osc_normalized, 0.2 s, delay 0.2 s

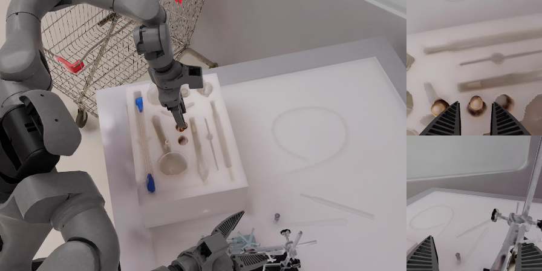R 344 -252 257, 93 2 -36, 1 -100 -2, 119. L 393 185 213, 14 -9 -99, -53 -85 0, 45. Camera 8 -524 1336, 30 46 -84, 84 -55 0

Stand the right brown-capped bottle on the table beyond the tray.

[0.000, 0.000, 0.000, 0.000, 0.000, 0.000, -0.98, 0.025, -0.011, -0.115, 0.000, 0.000, 0.000, 0.25]
